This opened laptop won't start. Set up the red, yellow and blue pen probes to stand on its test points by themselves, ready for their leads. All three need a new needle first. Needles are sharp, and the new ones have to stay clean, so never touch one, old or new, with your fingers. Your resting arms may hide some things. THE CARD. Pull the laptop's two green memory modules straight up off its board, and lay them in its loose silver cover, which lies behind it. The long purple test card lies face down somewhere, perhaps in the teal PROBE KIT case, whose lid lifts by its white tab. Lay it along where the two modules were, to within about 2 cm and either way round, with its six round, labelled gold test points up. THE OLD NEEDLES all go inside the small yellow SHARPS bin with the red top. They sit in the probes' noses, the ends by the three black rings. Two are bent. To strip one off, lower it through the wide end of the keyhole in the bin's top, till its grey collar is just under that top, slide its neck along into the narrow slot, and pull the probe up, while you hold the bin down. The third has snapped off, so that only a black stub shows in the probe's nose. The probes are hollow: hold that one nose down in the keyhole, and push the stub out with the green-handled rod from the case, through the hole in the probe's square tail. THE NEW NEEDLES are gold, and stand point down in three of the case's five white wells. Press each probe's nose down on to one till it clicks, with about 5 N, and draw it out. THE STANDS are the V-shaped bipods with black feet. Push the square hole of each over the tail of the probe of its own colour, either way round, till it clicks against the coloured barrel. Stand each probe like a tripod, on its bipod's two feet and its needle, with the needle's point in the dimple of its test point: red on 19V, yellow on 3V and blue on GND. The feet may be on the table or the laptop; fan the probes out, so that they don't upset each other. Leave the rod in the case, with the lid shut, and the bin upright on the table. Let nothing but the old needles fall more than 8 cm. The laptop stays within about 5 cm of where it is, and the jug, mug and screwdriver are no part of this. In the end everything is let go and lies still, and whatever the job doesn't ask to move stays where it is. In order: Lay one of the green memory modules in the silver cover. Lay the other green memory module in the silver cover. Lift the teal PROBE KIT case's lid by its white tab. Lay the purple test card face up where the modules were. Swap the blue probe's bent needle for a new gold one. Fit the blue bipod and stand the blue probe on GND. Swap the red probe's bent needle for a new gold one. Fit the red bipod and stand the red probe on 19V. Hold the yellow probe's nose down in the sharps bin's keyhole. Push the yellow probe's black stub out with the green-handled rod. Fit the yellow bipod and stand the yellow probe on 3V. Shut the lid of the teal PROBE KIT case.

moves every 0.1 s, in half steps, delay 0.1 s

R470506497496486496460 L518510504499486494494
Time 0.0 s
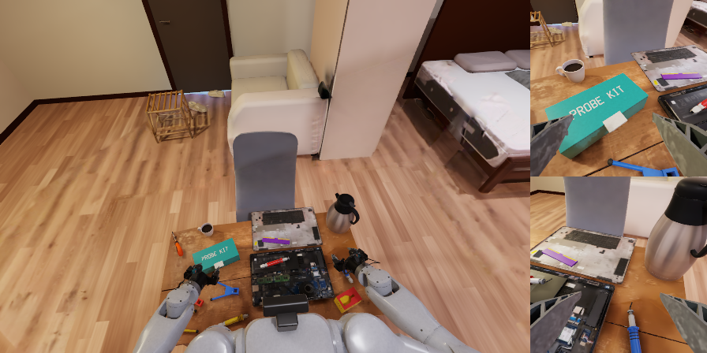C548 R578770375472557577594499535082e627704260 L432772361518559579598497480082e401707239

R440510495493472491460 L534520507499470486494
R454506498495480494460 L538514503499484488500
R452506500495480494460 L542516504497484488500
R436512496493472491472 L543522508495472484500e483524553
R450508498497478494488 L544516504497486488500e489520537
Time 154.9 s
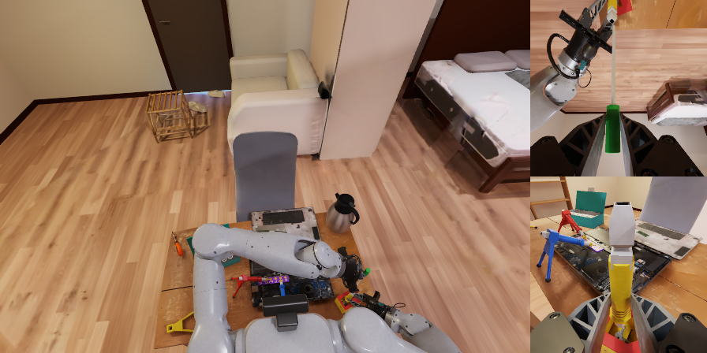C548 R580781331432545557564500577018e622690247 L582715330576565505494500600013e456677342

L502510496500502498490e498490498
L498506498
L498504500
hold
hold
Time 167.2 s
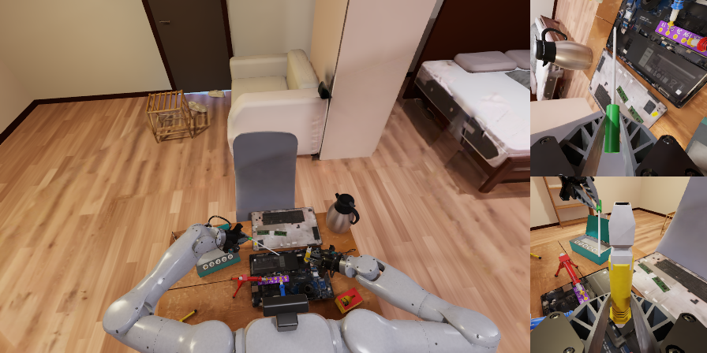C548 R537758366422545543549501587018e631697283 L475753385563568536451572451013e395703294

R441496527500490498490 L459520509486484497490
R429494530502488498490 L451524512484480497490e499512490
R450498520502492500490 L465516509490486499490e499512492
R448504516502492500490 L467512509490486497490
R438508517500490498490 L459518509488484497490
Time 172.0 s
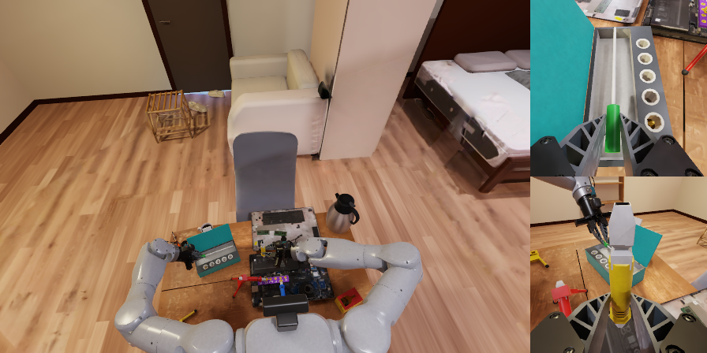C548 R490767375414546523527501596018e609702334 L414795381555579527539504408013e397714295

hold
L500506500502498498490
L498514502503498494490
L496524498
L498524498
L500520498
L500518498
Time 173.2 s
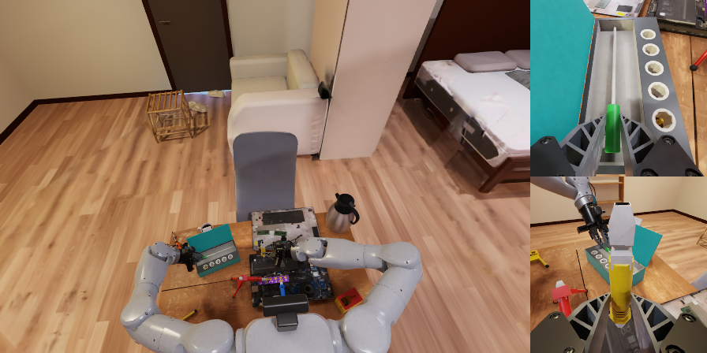C548 R490767375414546523527501596018e609702334 L414801382557577528540504408013e399717298

L498510498500500502514
L498506498500500502509
L498504496500502500506
L498504496
L498504496
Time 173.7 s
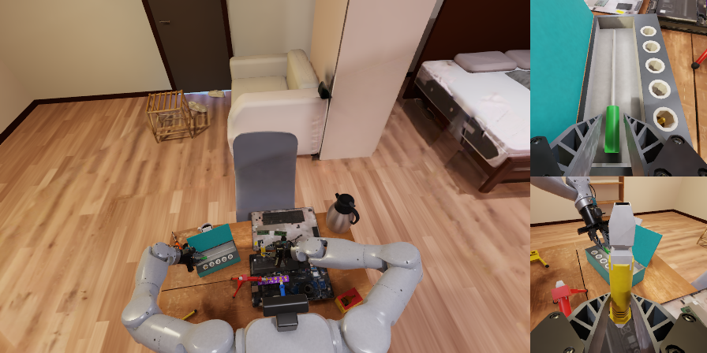C548 R490767375414546523527501596018e609702334 L414802382557577528540504408022e399718298

L500504496
hold
hold
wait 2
R470504497 L498486500
R440510495500498500490 L500472500
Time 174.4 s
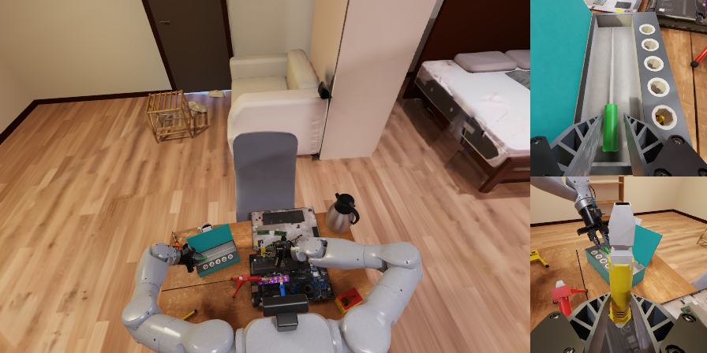C548 R489767376414546524527500596018e607702334 L414802381557577528539504408022e399717297

R427512486 L500464502
R427514488498496500490 L494462479499500506521
R425514487500496502490 L486462457497502510521
R427512488500496502490 L479464446495504510512
R429514486498496500490 L479478440495502512500
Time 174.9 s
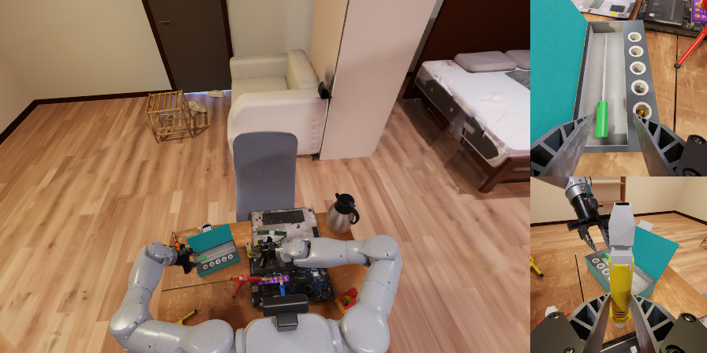C548 R472770375414545523526500597018e595706343 L412794376554580526538504408042e395711290

R429512488 L478488432495502514500
R429512488498496500490 L478494426493504513500
R453508488 L484496452495502508500
R453508490500496502490 L486498455497502508500
R442512493 L483500440495504512500
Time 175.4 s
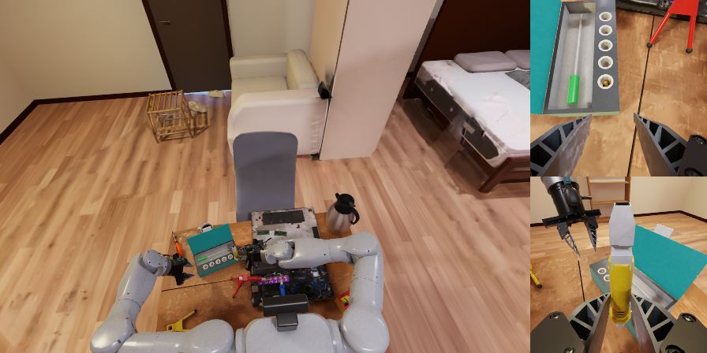C548 R457772374414546521523500597018e582710348 L407792361546586521536504407043e392703279

R431512490 L476500426493504513500
R453508488 L486500453495502508500
R453510488498496500490 L486504453495500508500
R442512493 L483506440495502512500
R429510490 L476508428493504513500
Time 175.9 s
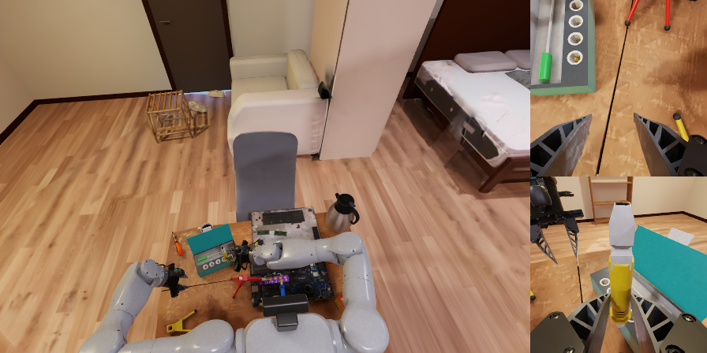C548 R444774373413546520522500598018e571714350 L402792347538591517533504406043e391696270

R451508488 L486504453495502508500
R453510488498496500490 L486508453495502508500
R442512493 L483514442495502512500
R431510490500496500490 L478516430495502512500
R451508486 L488510453495502508500e505466490
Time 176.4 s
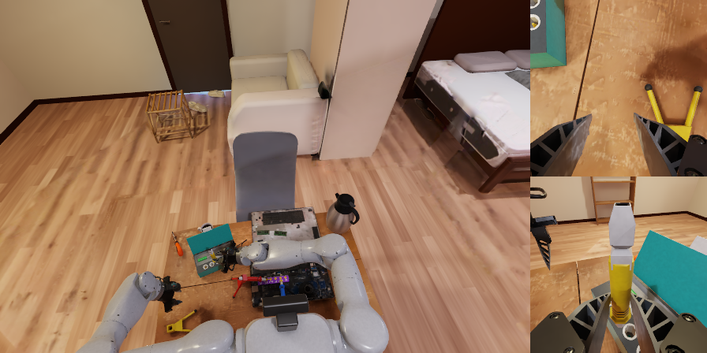C548 R430777372413546518520500598018e557717350 L397795332529595512531503405043e392689263

R459516490 L486512451495502508500e505468494
R454526494 L485518440495504510500
R449528488 L480520432493502511500
R463520487498496502490 L488512453495502508500
R483514490 L491512461495502506500
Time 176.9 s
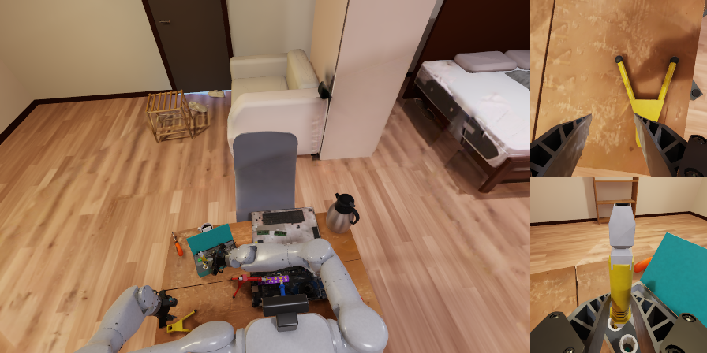C548 R418781371413546517519500598018e546720347 L392799319520598508529502404043e393682260

R496510498 L491512465495502506500
R500510496 L493512467495500506500
R500508496 L492508473
R500508496 L496508478498502504500
R500506496 L496506482
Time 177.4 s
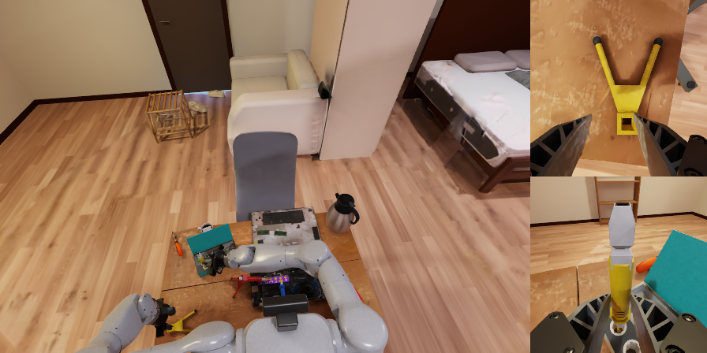C548 R417782371412545516518500598018e544722346 L390802311516599505528501404043e394679259

R500506496 L499504486
R500506496 L497504488500500502500
R500506496 L497504490
R500504496 L499504488498500502500
R500504496 L497502488
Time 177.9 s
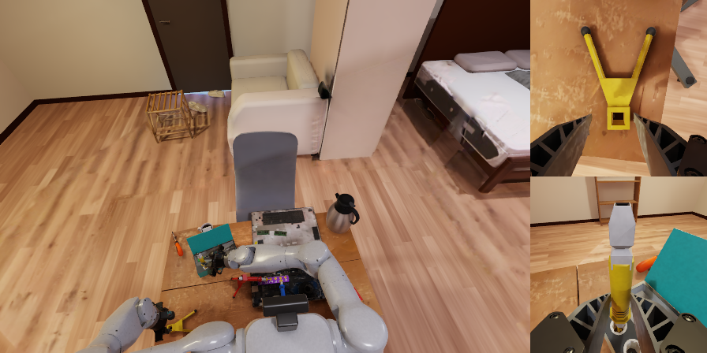C548 R417783370412545516518500598018e543722346 L389803308514599504527500404043e394679259

R500504498 L499502492
hold
hold
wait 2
R500502498 L500522500
L500540500
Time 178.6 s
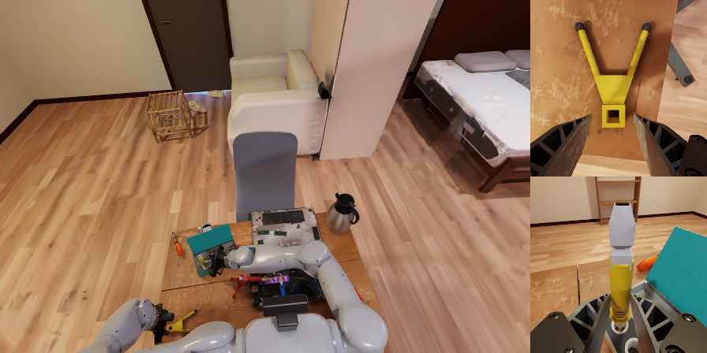C548 R417784370412545516518501598018e543722346 L388804307513599504527500404043e394679259

R500502498 L504544498
R500502500 L502534500
R500506500 L500518500
R500508500 L500506500
R500510498
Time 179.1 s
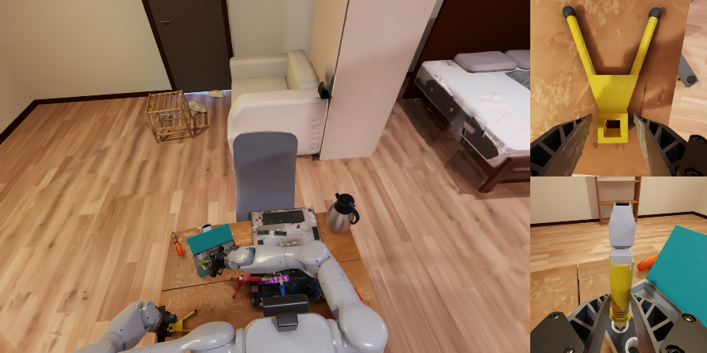C548 R417784370412545516518500598018e543723345 L389811307514599504527500404043e393684262

R500510498
R500514498
R500514500
R500514500
R500512500 L500500500500500502460
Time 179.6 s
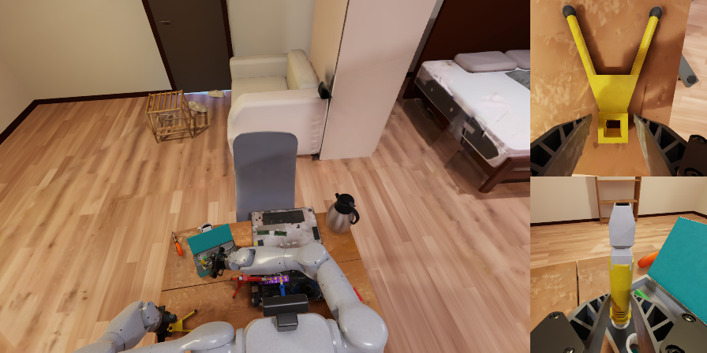C548 R417787370412545516518500598018e542724345 L389811307514599504527500404043e393684262

R502514498 L500500500500500502460
R502518498 L502500500500500500471
R502516498 L500500500500500500473
R502508498 L500500500500500500473
R502508498 L500500500500500500473
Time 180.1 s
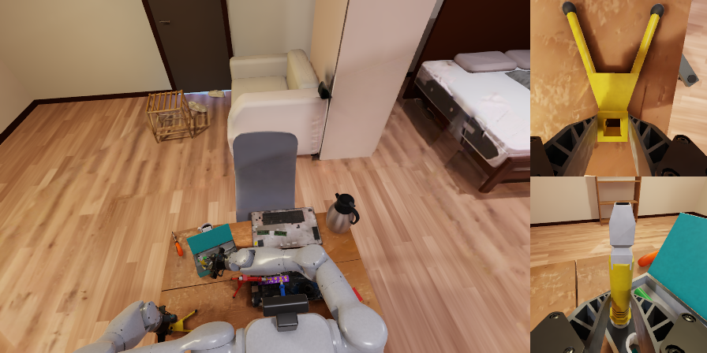C548 R417789370412545516518500598018e542725344 L389812307513599504527500404028e393683261

R502508498
R504508498
R504508498
R504508498
R504508498
R504508498
R504508498
R504508498
R504508498
R504508498
R504508498
R502496498 L500474500
R502486500 L500450500
R500476502 L497446530512508501490
R497466506 L497454558522518500490
R497474508 L499472540516512499490
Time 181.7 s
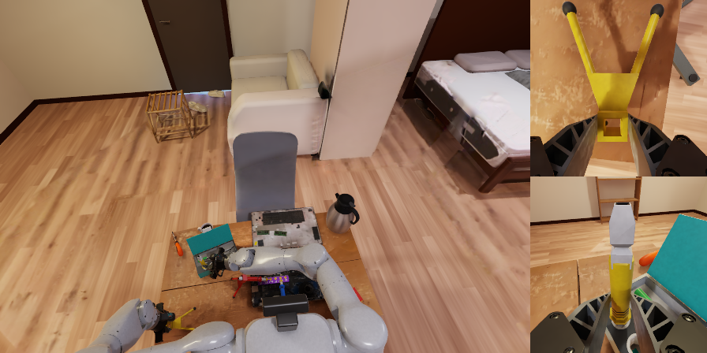C548 R417787369413546515518501598018e542724345 L389804310513599508523504403028e394679259

R497454508 L497488538514512501490
R499432506 L498496548520518502490
R497422508 L498496552520516500490
R523436512502496502490 L500494550518516500490
R547444516502492502490 L501494556522518500490
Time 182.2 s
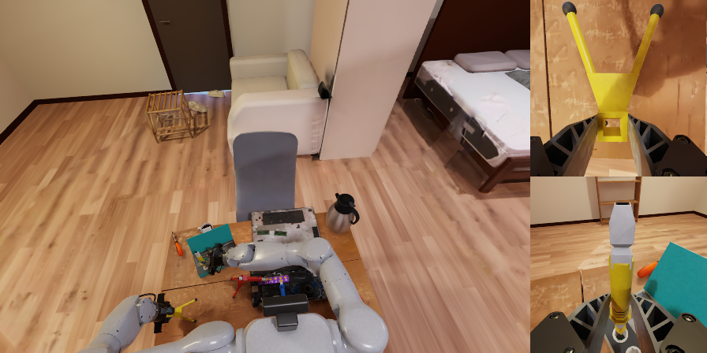C548 R417776369412546514517501599018e546718348 L388801321515597521509520402028e394679259

R548456524 L502494550520516500490e497504514
R554468527502494500490 L502492544516514499490e497504514
R563478519500488502490 L504492543516518499490
R572482530502490502490 L506492547520518500490
R574482528502492500490 L508488549520516500490
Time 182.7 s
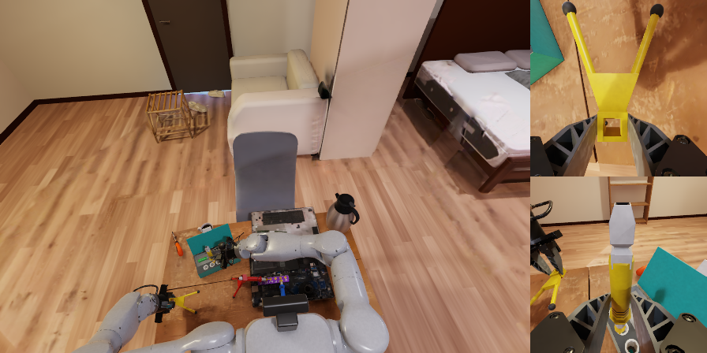C548 R431769372411545506508501600018e559712351 L389799333520591535494537407028e393681261

R572480526502492500490 L510486549518518500490
R570480526502490502490 L510486549518518500490
R572482526502490502490 L510484549520518500490
R572482526502490502490 L512484547520518500490
R570482526502492502490 L512484545518518500490
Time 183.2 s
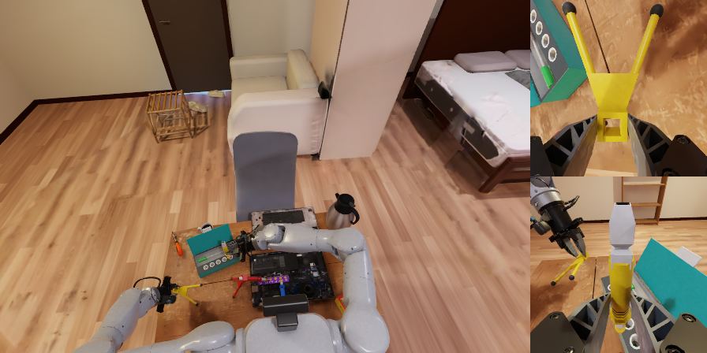C548 R449766376411545496497502600018e573707351 L392796345527584546480552417028e392685263

R570482528502492500490 L516482544518518500490
R572480526502490500490 L516480546518518498490
R570480528504490502490 L518480544518518498490
R572482528504492502490 L516478542518518500490
R572482526502492502490 L521478540518520500490
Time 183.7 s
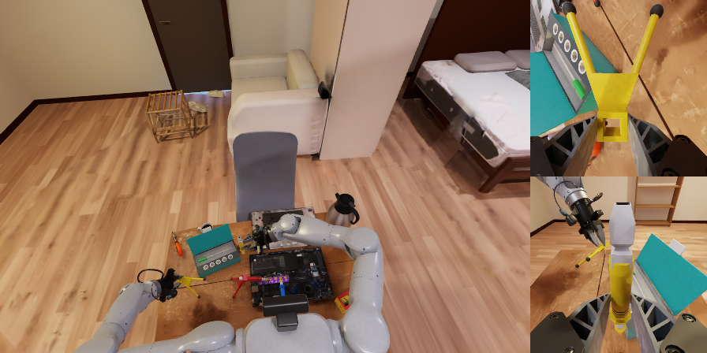C548 R467764379411545487486501599018e583704349 L396791355537576554467565431028e392689265

R570480526502492502490 L521478540518518500490
R570482528502490500490 L523478538518518498490
R570482526502490500490 L523476538518520500490
R568482528502492502490 L521476536516520499490
R540488520 L531470541520524498490
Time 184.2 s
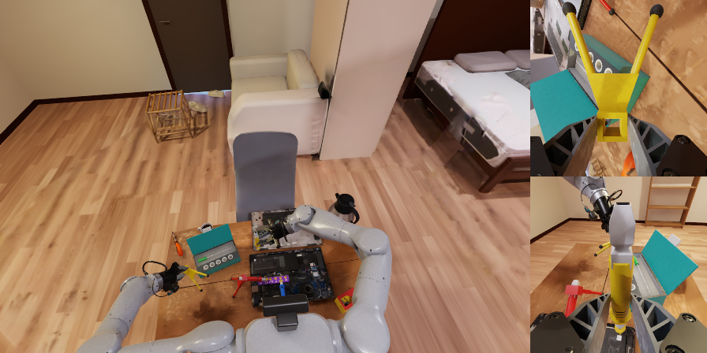C548 R484761383413544477476502597018e589702347 L402786364547567557457574449028e391694268

R513492513 L536466543524528500490
R498492502 L540462544524530500490
R498492502 L541462542522532500490
R498492502 L543462538522532500490
R500494502 L545460536522532500490
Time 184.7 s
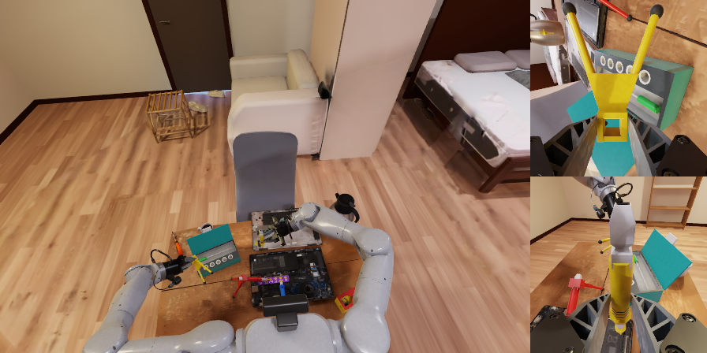C548 R488760385413544477475501597018e590702346 L412778373563556554446581478028e391700274

R500496502 L545460532520532500490
L548460530520532502490
L548462526520532502490
L550462524520532502490
L550462522520532504490
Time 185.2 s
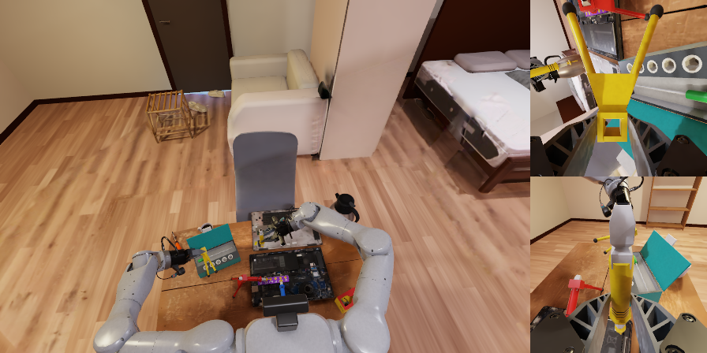C548 R488760385413544477475501597018e590701346 L424770378577549541443582509028e392706282

L553462519520534506490
L551464516517534508490
L551464512515534507490
L551466510515534507490
L551468508515534509490
